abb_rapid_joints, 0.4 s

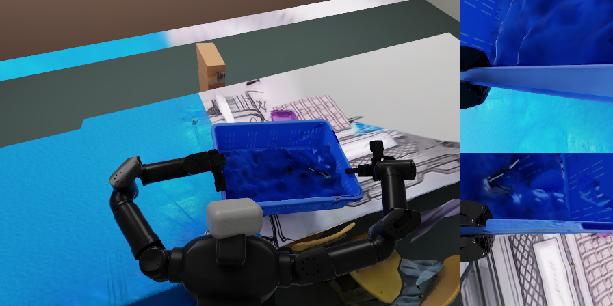R joints -101 -74 94 -63 -66 58 44, 524 -567 300, 47 26 -84, 18 -96 -20, 4. L joints 83 140 85 -112 -30 2 -78, 533 75 327, 52 0 -85, -21 97 -13, 5. Camera -194 6 1452, 57 1 -82, 3 -100 1
T_ROB_R: MoveAbsJ [-101.2,-73.8,94.1,-63.0,-66.3,58.3,43.5], vmax, fine, tool0;
T_ROB_R: g_MoveTo 3.8;
T_ROB_L: MoveAbsJ [82.6,139.6,84.9,-112.0,-30.4,1.6,-78.1], vmax, fine, tool0;
T_ROB_L: g_MoveTo 4.9;

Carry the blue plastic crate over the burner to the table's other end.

T_ROB_R: MoveAbsJ [-101.2,-74.0,94.2,-61.0,-66.3,56.8,46.2], vmax, fine, tool0;
T_ROB_R: g_MoveTo 0.0;
T_ROB_L: MoveAbsJ [82.2,140.6,85.2,-112.5,-31.7,2.7,-78.3], vmax, fine, tool0;
T_ROB_L: g_MoveTo 0.0;
